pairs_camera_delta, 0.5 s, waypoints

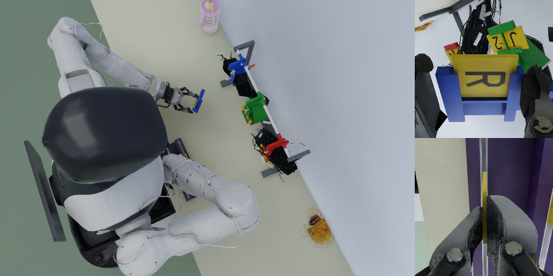R -147 114 1265, -11 2 99, 91 -41 10, 2. L -59 -153 1298, 87 32 37, 39 -91 -12, 60. Camera 1330, 1 -25 -97

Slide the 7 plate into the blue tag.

R: position x=+23 y=-49 z=-28 rotation rx=+9.3 ry=-4.4 rz=+7.9 grip=-2 | L: position x=+2 y=-5 z=-1 rotation rx=+3.3 ry=+2.0 rz=-10.1 grip=-40
